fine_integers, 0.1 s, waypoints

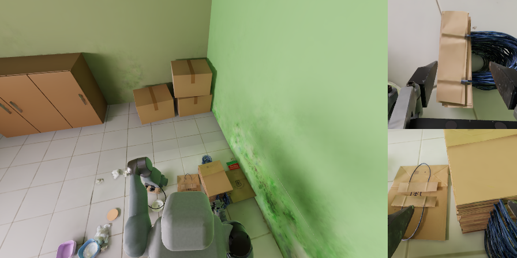R 305 -200 249, 81 13 -57, 15 -99 -2, 101. L 462 339 154, 21 43 -88, 98 -13 17, 59. Camera -73 -1 1545, 66 -4 -75, -4 -100 3
30496,-19965,24875,-27033,-1864,-14069,10140,46225,33930,15433,-21290,-19425,-6789,5919

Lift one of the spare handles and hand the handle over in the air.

30496,-19965,24875,-27033,-1864,-14069,10140,46392,34045,14408,-21303,-19423,-6819,5980
